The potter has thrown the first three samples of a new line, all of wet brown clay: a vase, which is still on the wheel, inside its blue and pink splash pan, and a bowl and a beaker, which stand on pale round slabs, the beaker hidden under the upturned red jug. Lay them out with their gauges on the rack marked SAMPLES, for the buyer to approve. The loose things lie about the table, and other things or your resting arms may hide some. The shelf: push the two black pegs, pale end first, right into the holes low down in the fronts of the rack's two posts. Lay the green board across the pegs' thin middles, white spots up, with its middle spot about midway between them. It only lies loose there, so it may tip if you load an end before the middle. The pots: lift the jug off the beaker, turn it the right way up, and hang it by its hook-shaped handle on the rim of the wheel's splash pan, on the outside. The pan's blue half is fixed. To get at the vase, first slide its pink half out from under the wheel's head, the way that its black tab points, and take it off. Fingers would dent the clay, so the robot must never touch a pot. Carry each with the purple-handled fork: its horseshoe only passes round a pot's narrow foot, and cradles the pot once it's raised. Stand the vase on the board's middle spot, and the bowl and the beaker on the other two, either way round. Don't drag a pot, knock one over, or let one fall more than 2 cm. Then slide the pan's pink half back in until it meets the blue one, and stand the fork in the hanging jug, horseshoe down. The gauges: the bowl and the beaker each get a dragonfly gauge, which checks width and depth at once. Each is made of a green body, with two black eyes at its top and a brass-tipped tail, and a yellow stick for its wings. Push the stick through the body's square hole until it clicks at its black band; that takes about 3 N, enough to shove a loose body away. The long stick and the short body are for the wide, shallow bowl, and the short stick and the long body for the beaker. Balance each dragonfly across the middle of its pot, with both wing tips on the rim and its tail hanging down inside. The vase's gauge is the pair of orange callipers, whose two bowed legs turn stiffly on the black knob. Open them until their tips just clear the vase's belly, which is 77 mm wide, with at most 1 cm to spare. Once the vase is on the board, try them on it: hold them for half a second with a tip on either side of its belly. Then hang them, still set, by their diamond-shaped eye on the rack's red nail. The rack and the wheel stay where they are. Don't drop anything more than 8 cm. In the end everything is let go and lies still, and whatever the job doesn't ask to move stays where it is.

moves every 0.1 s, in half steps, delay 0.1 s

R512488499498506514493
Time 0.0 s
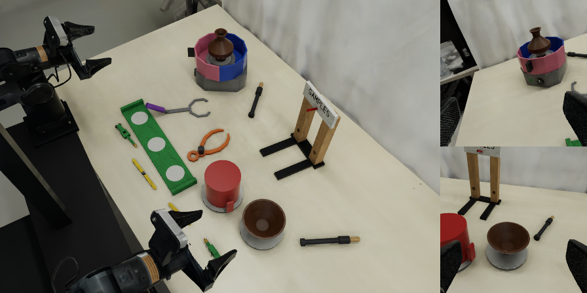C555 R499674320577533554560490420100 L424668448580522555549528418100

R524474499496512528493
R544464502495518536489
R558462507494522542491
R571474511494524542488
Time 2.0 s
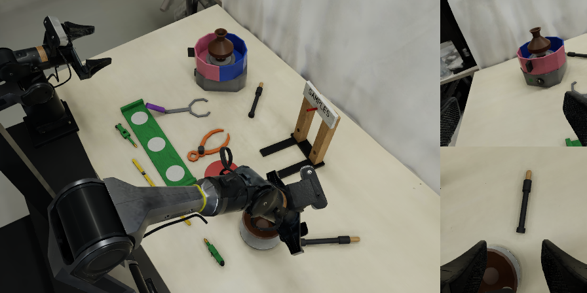C555 R542685331548586515519506402050 L424668448580522555549528418100

R540548497493514510500
R536548495494512509494
R535548496494510509494
R536550498493510508500
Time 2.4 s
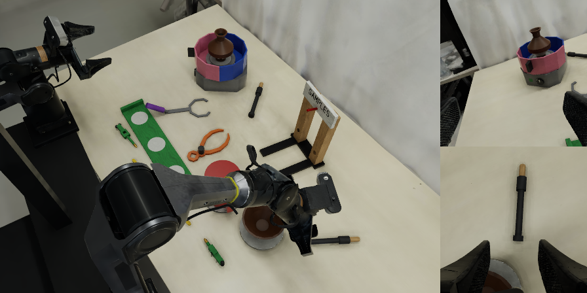C555 R549694332543590508511504401045 L424668448580522555549528418100

R533544497495508506500
R528532497495506504500
R522524496
R519520496498504501500
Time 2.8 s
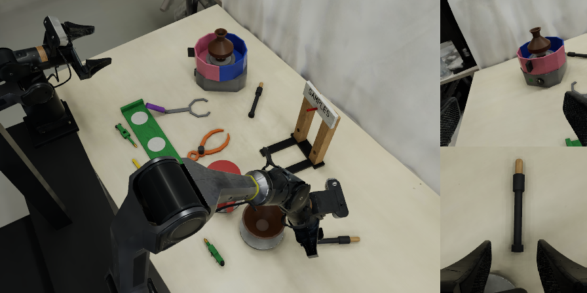C555 R553701332539592504507502400043 L424668448580522555549528418100

R518518497
R519516498
R517514500
R517514500
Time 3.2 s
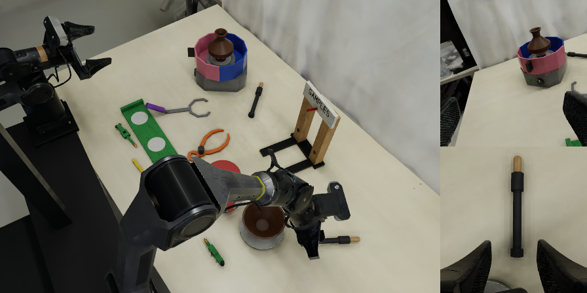C555 R554704332538592503506501400043 L424668448580522555549528418100

R519514498
R516510498
R513504498
R510500497
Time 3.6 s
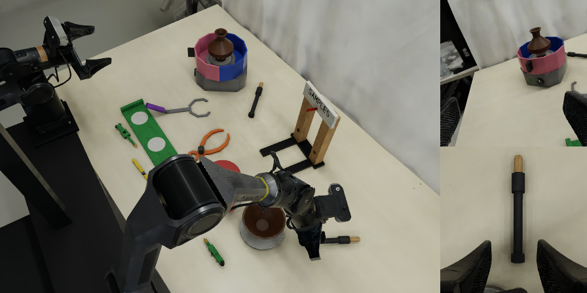C555 R555707333538592503506501400043 L424668448580522555549528418100

R510500497
R510500497
R509500496
R509498496
R509498496
R509500496
R509498496
R509498496
R510498497
R509500496
R509498496
R508500497
R508500497
R508500497
R508500497
R508500497
R508500497
R508500497
R506500498
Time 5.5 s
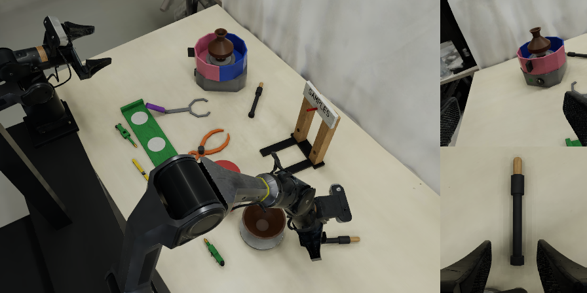C555 R556707332539592503506501400043 L424668448580522555549528418100

hold
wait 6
R509520498
R516536498498502501500
R514534499
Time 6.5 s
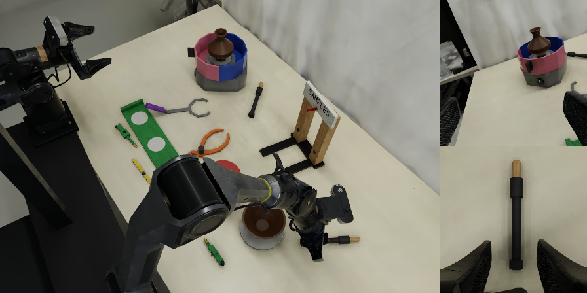C555 R557708332539592503506501400043 L424668448580522555549528418100

R513532500
R513528500
R513526500
R512522499
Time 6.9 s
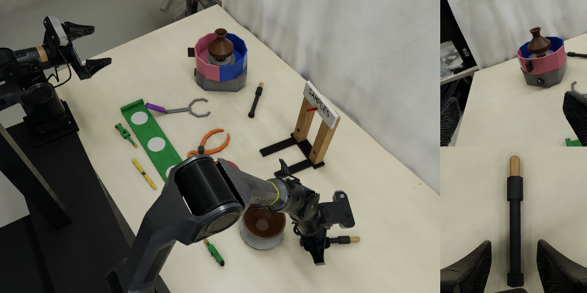C555 R559714332538592502505500400043 L424668448580522555549528418100

R509518498
R507514500
R507514500
R507514500
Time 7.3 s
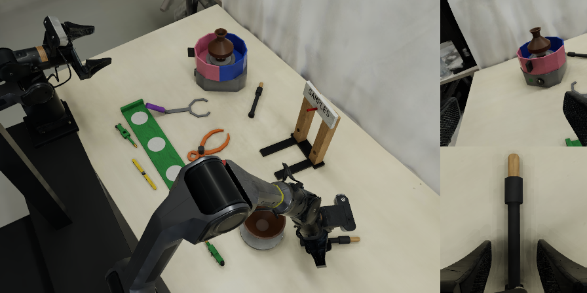C555 R561717332538592502505500400043 L424668448580522555549528418100

R507516500
R503510500
R501504502
hold
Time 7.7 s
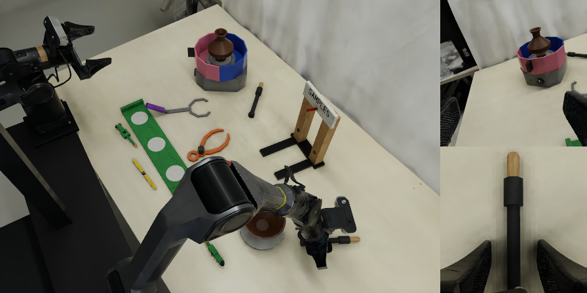C555 R562720332538592502505500400043 L424668448580522555549528418100

hold
hold
hold
R500500500500498500460
R500500500500498500460
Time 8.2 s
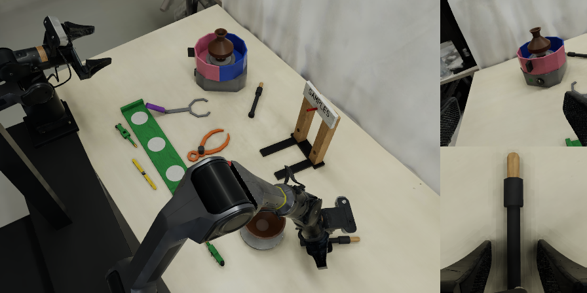C555 R562720332539592502505500400035 L424668448580522555549528418100

R500500500500500500473
R500500500500500500489
R499500498500500500489
R499500498500500500489
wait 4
R496474501
R493446500500500503490
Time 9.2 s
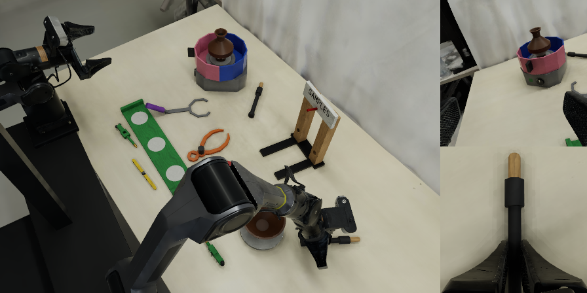C555 R562719332539592502505500400011 L424668448580522555549528418100

R494418532500490500490
R495400566502480499490
R488418587508476497490
R480442596515474496490
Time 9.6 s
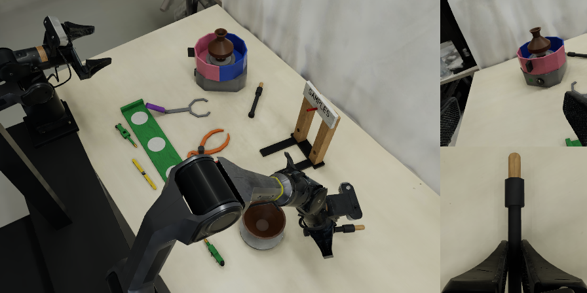C555 R562708337540592505510501401011 L424668448580522555549528418100

R472460592519476498490
R478472570517482500490
R467466565520486500490
R451462565524488502490
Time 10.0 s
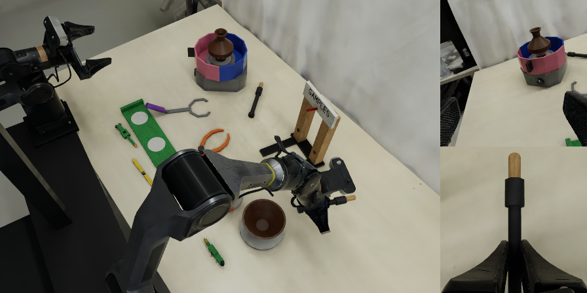C555 R559703349538591517522509403012 L424668448580522555549528418100

R437460566525488503490
R447472550518492504490
R446482551515490506490
R439486556512488509490
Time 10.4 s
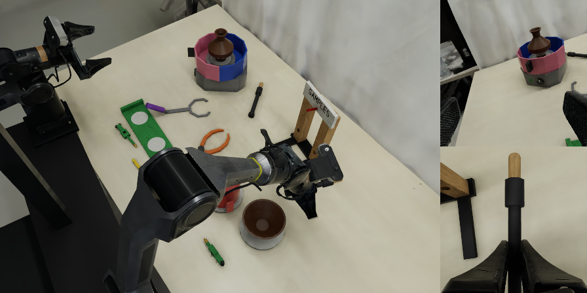C555 R551698357535589528526520405012 L424668448580522555549528418100

R430488566512486513490
R441490552510488510490
R452506556504486509490
R462518562502484509490
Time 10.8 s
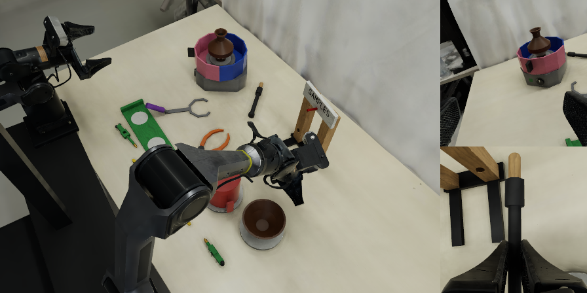C555 R543697366530589535531526408012 L424668448580522555549528418100

R467526565500482507490
R470526560500484507490
R483528543500488503490
R493528528501494502490
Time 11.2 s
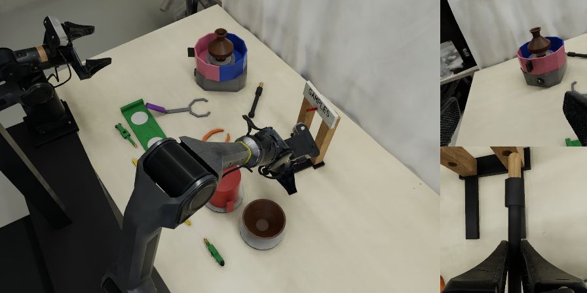C555 R539701375524590537537527411012 L424668448580522555549528418100

R499526518
R503520518
R503516518503498498490
R502510516
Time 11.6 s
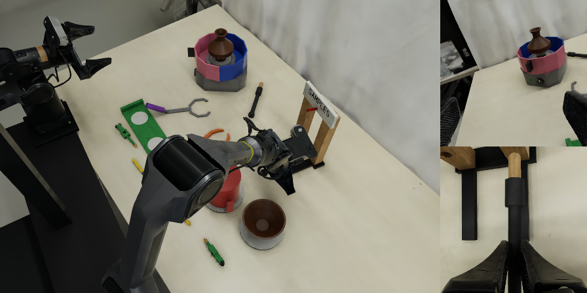C555 R539706376523590537538527411012 L424668448580522555549528418100

R505508514
R508506514
R511506514
R507502512
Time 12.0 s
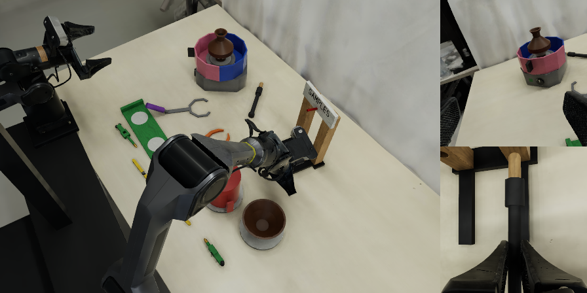C555 R540708377523590537539527412012 L424668448580522555549528418100

R503498510
R502496509
R502496509
R500496507
R500496507
R500496507
R500496507
R500496507
R500496507
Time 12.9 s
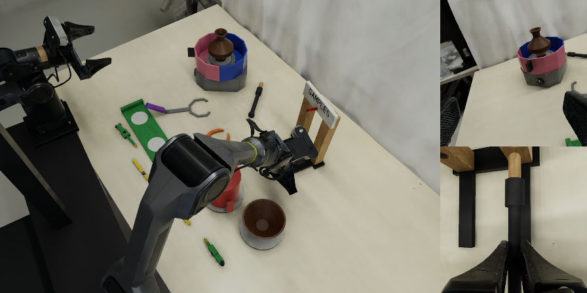C555 R541709378523590538539527412012 L424668448580522555549528418100

R500498507
R501498504
hold
hold
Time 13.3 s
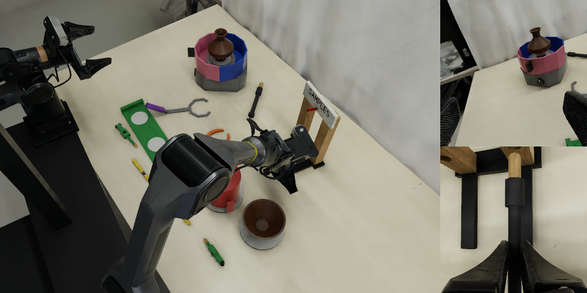C555 R541708379523589538539527412012 L424668448580522555549528418100

hold
R502500503
R505502504
R506504505
R507504502
R504502502
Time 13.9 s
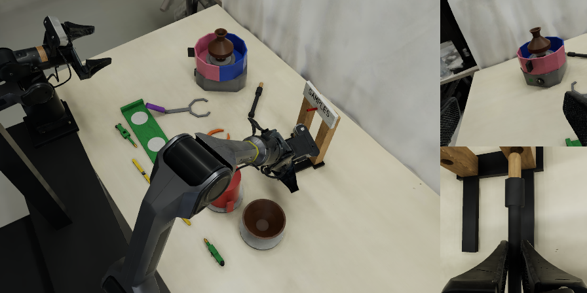C555 R542709380524589539540528412012 L424668448580522555549528418100

hold
hold
R499502496
R499502496
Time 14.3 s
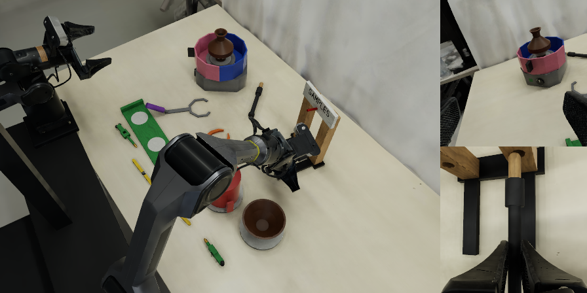C555 R543709380524589539540528413012 L424668448580522555549528418100

R499502496
R499502496
R499502496
R498502497
R498502497
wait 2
R500504500
R501506502
R504504502
R507502502
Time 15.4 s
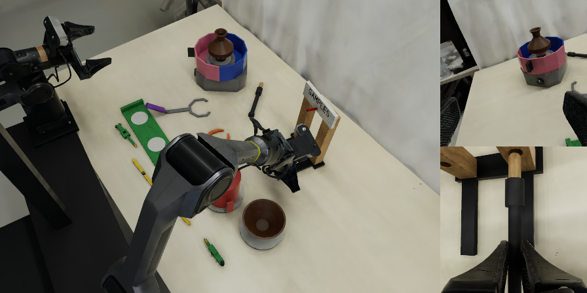C555 R543709380524589539539528412012 L424668448580522555549528418100

R504500502
R504500502
R504498502
R504498502
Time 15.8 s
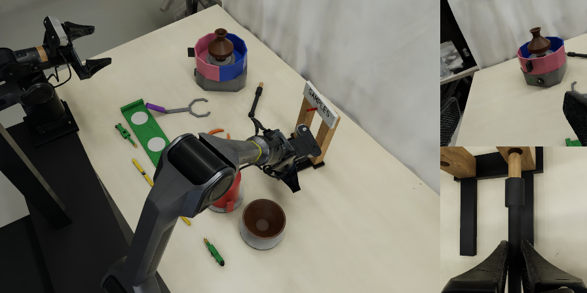C555 R543710380523590538539527412012 L424668448580522555549528418100

R504498502
R504498502
R506498501
R504498499
R503498500
R503498500
R503498500
R503498500
R503498500
R497496500
R490494500
R483494498
R478496494
R479496496
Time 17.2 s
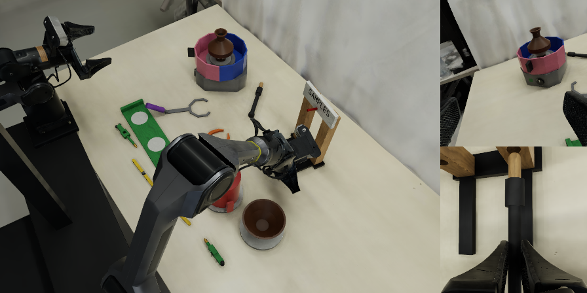C555 R542710379523590538539527412012 L424668448580522555549528418100

R486494501
R488494504
R494492505
R498494504
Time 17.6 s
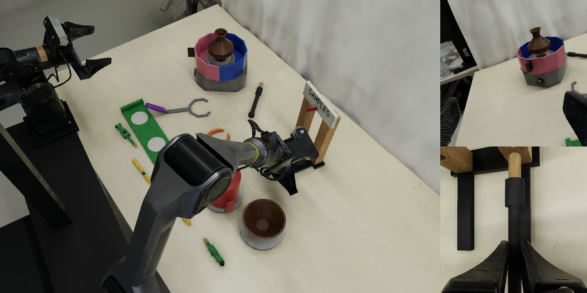C555 R541710378523590538539527412012 L424668448580522555549528418100

R501494504
R505492506
R506494508
R505496506
hold
R496504498
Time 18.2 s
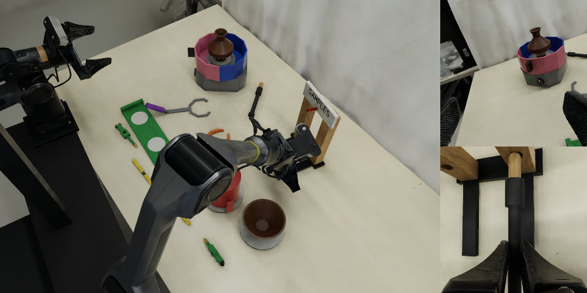C555 R543709380525589539539528412012 L424668448580522555549528418100

R496504498
R496504498
R493504498
R493504498
R493504498
R493504498
R493502498
R493502498
R496502498
R496502498
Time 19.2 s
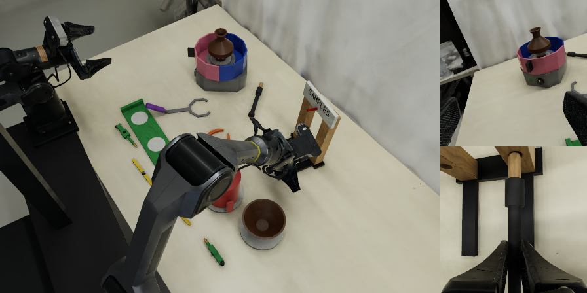C555 R543709380524589539539528412012 L424668448580522555549528418100

R496502498
hold
hold
R497502500
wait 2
R500502500
R501504502
R504504502
R505502504
R505498504
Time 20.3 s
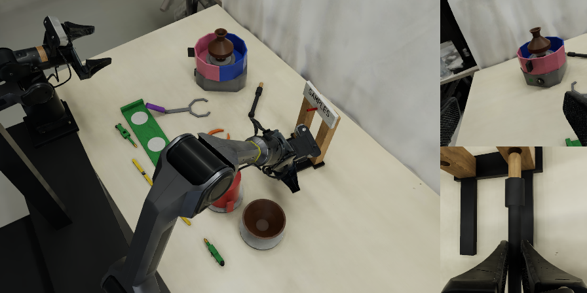C555 R543710380523589538539528412012 L424668448580522555549528418100

R504498502
R504498502
R504498502
R504498502
R503498500
R503498500
R504498499
R503498500
R503498500
R504498502
R503498500
R503498500
R497496500
R492492499
R485494496
R481496494
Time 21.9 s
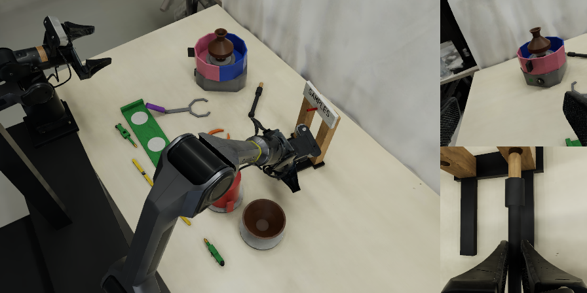C555 R542710380523590538539527412012 L424668448580522555549528418100

R482496496
R488494501
R495490506
R500490507
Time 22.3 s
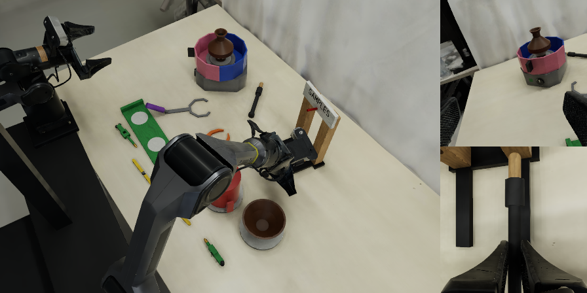C555 R540711378522590537539527412012 L424668448580522555549528418100

R506488508
R509490508
R512488509
R512490509
R512494509
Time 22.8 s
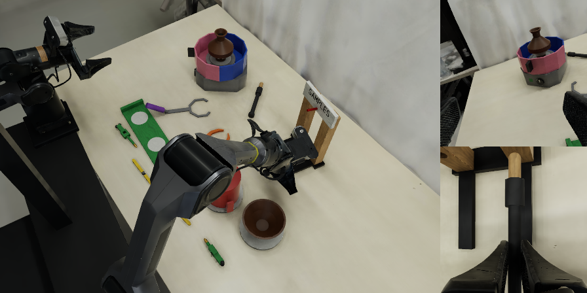C555 R541710379523590538539527412012 L424668448580522555549528418100

R508496504
R504500502
hold
hold
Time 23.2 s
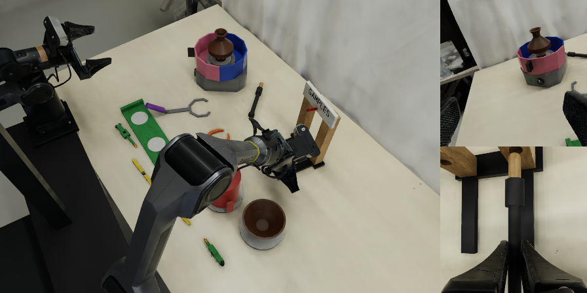C555 R542709380523589539539528412012 L424668448580522555549528418100

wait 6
R503500500
R506500501
R506500501
R506500501
R506500501
R507500502
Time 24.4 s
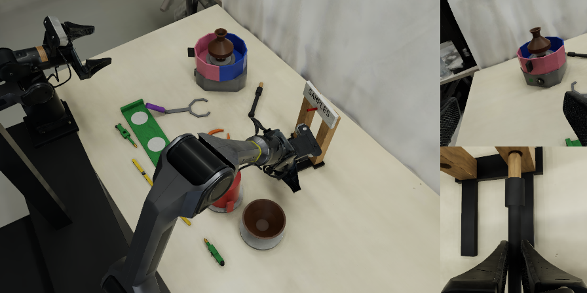C555 R543709380523589539539528412012 L424668448580522555549528418100

R507500502
R506500501
R504502499
hold
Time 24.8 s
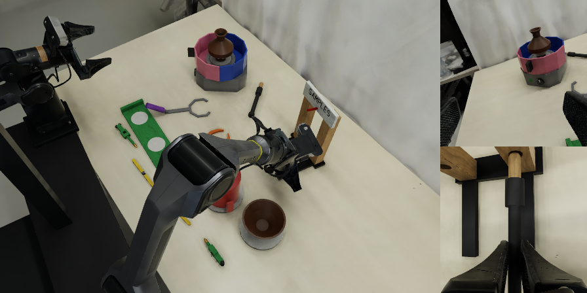C555 R543709380523589539539528412012 L424668448580522555549528418100

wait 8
R498500504
R496502505
R498502507
R499502506
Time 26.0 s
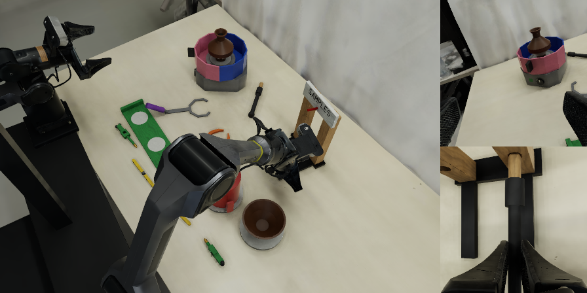C555 R544709380523589539539528412012 L424668448580522555549528418100

R501500504
R501502504
hold
hold
